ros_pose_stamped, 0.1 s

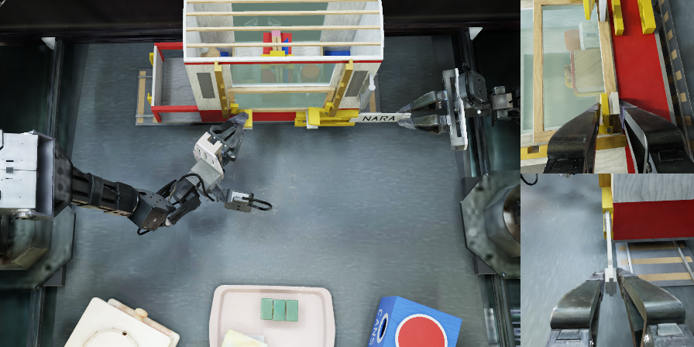R 206 -265 65, 1 96 -29, 100 -1 -2, 9. L 189 42 112, 74 -67 -7, -5 4 -100, 16. Camera -147 20 976, 26 -1 -96, -2 -100 0
right_pose: {position: {x: 0.2059, y: -0.2652, z: 0.0650}, orientation: {x: -0.574, y: -0.561, z: -0.420, w: 0.424}}
right_gripper: {position: 0.0092}
left_pose: {position: {x: 0.1893, y: 0.0420, z: 0.1116}, orientation: {x: -0.299, y: 0.667, z: -0.623, w: 0.277}}
left_gripper: {position: 0.0162}

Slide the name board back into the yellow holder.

right_pose: {position: {x: 0.2074, y: -0.2449, z: 0.0659}, orientation: {x: -0.573, y: -0.561, z: -0.419, w: 0.426}}
right_gripper: {position: 0.0000}
left_pose: {position: {x: 0.1893, y: 0.0421, z: 0.1115}, orientation: {x: -0.299, y: 0.667, z: -0.624, w: 0.277}}
left_gripper: {position: 0.0000}
